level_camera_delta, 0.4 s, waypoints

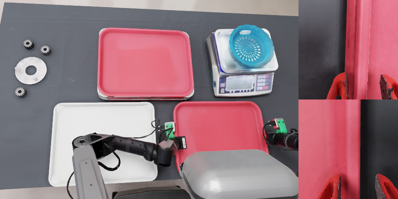R 685 962 115, -1 96 27, 100 0 4, 24. L 246 964 98, 43 84 33, 88 -47 4, 24. Camera 1010, 12 95 28, 99 -13 0

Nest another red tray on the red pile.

R496484502500500501501 L498485502500500500501
